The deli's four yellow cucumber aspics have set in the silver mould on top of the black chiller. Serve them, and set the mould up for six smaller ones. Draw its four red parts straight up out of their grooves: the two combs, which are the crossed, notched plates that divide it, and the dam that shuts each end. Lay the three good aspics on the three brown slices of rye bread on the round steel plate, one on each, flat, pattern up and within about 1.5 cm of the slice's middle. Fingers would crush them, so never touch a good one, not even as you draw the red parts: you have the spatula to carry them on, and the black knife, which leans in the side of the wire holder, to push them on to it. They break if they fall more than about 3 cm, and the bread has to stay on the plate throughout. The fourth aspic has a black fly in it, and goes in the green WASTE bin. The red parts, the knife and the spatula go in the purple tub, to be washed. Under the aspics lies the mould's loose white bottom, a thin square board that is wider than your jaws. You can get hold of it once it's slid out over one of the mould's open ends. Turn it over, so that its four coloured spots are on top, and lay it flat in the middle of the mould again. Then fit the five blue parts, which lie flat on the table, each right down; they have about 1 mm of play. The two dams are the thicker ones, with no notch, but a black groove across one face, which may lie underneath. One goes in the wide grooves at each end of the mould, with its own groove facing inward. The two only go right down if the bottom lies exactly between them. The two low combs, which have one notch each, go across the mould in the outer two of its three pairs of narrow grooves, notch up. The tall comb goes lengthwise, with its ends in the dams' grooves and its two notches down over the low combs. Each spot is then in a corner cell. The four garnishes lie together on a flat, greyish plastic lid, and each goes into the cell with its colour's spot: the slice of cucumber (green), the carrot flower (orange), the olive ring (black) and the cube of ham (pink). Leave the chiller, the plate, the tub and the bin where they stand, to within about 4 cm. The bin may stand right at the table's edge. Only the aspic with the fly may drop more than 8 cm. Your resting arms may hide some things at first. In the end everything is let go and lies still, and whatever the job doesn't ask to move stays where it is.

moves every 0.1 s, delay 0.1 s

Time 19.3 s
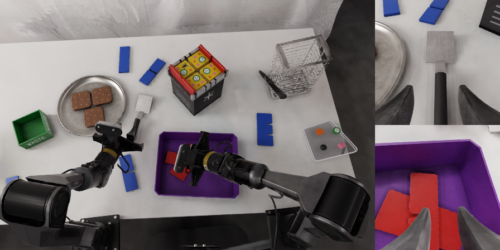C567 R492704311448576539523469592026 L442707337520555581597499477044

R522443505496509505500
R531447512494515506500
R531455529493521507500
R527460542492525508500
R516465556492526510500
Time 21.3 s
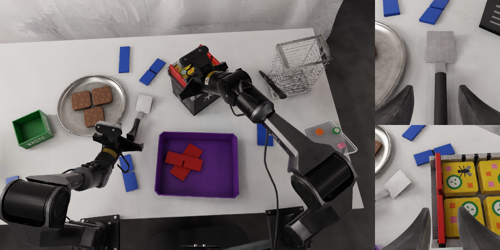C567 R497670360458572555579499562026 L442707337520555581597499477044

R501498500
hold
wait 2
R493509506
R486519513
R481526517
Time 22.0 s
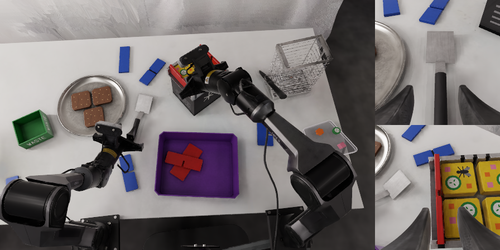C567 R497670361458572555579499561026 L442707337520555581597499477044

R479528519
R481522517
R483516517503499501500
R488508511503499501500
R493502507503499501500
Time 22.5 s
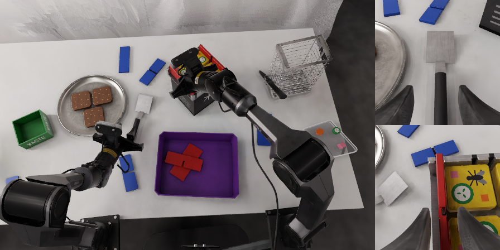C567 R491681367458573554579500561026 L442707337520555581597499477044

R495498503503499501474
R496497502503499500474
R495497501503499500488
R496498501502499500494
R497497502502499501494
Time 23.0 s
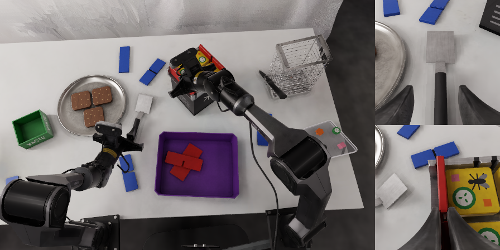C567 R490682368458573554579500561008 L442707337520555581597499477044

R498498502502499500494
R498498502
R498498502
R498498501
R498498501
R499485501
R500472501
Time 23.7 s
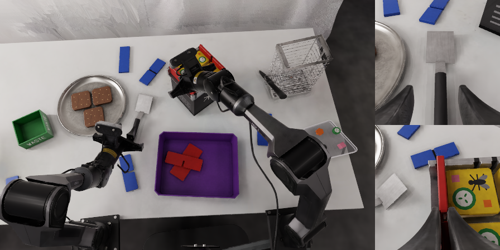C567 R490682368458573554579499561008 L442707337520555581597499477044

R501459501
R502450501501501502494
R503449492502499501494
R505451483503497500494
R510473459503491496494
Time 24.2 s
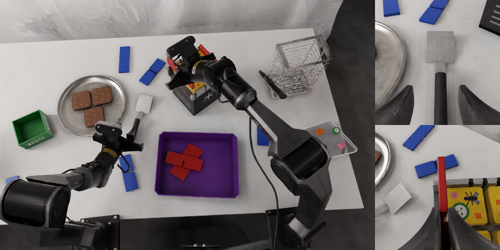C567 R489669368457571555578499563008 L442707337520555581597499477044

R513497440502485491494
R514513428502481489494
R513518426503480489494
R513517426503480490494
R513516426504480490494
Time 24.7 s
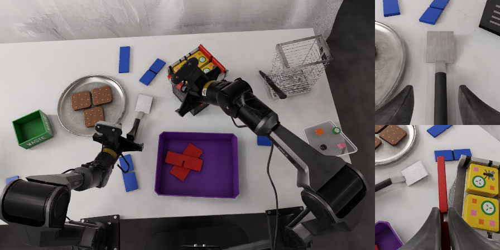C567 R493666346452571551561485578008 L442707337520555581597499477044

R514520428504482490494
R514524430505483490494
R513532441505486490494
R513538451506489490494
R512546465505493491494
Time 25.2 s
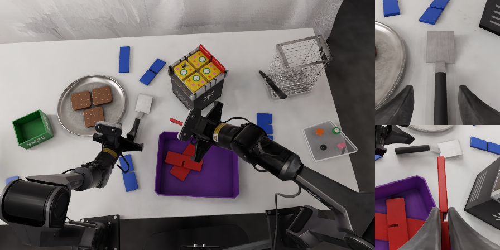C567 R497673319448572545537471588008 L442707337520555581597499477044

R511551475505496493494
R509558485502498496494
R507562492499499498494
R506562495494499499494
R507559496491499500494
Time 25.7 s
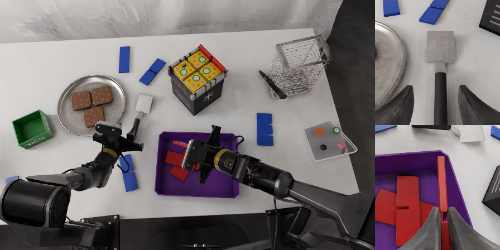C567 R498693311447572546528464589008 L442707337520555581597499477044

R509547497492500500494
R510539498493502499494
R510533497496502497494
R511532498498503496494
R512525498499503496494
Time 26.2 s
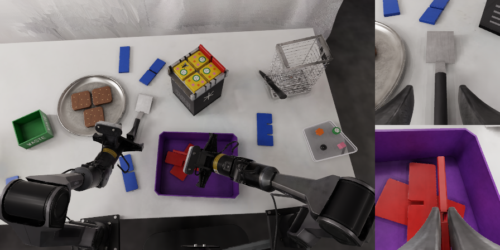C567 R497708310444573540526470592008 L442707337520555581597499477044

R512518497498503496494
R511512496497502496520
R510510495497502496520
R510510495496502496514
R511510495496502496500
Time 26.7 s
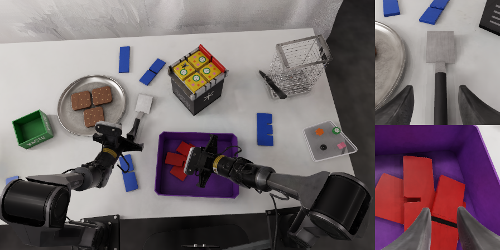C567 R498711311445572542527468591025 L442707337520555581597499477044

R510510495496502497500
R509508496497501497500
R505505497498500498500
R504491498500500498500
R504477499
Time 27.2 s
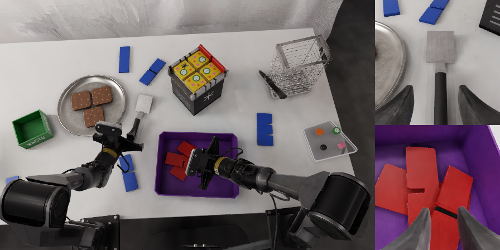C567 R500713310447575540527470592026 L442707337520555581597499477044

R503461499
R501449501
R502441508501502503500
R504438513500503504500
R508444526498506506500
